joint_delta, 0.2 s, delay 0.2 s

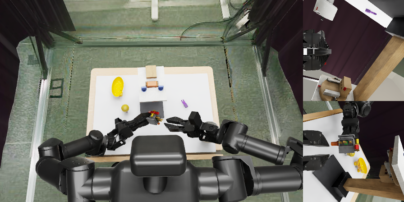R joints 0 -80 45 -136 -56 10 5, 290 -83 182, 31 76 -57, 85 -49 -19, 20. L joints -27 50 -83 -88 145 31 -50, 328 10 186, 39 -88 27, 39 42 82, 12. Camera 3 16 1334, 34 -1 -94, -2 -100 1

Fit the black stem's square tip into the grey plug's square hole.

R511360492486374460490501 L500502501500500499499488
